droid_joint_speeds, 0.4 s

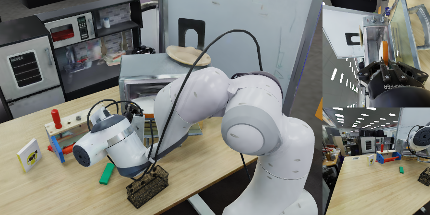R joints -24 4 51 -128 -78 96 37, 559 1 180, 39 -88 -27, -15 23 -96, 16. Camera -163 508 915, 59 -50 -63, -65 -76 0

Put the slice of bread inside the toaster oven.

[-0.10, 0.08, -0.14, 0.01, -0.20, 0.15, 0.01, 1.00]
